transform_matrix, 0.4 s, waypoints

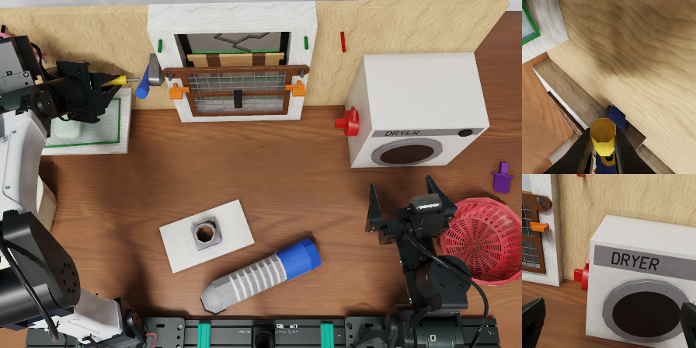R 242 -232 195, 99 10 -6, 11 -99 11, 91. L 442 277 205, 63 -45 -63, 71 2 70, 15. Camera 13 8 914, 33 0 -94, 0 -100 0
right matrix: 0.051 0.111 0.993 0.242 0.113 -0.988 0.105 -0.232 0.992 0.107 -0.063 0.195; gripper: 0.091
left matrix: 0.303 0.714 0.631 0.442 0.892 0.020 -0.451 0.277 -0.335 0.700 -0.631 0.205; gripper: 0.015

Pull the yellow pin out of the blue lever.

right matrix: 0.050 0.111 0.993 0.242 0.113 -0.988 0.105 -0.232 0.992 0.107 -0.062 0.195
left matrix: 0.024 0.914 0.405 0.370 0.899 0.158 -0.409 0.250 -0.438 0.374 -0.818 0.156; gripper: 0.012
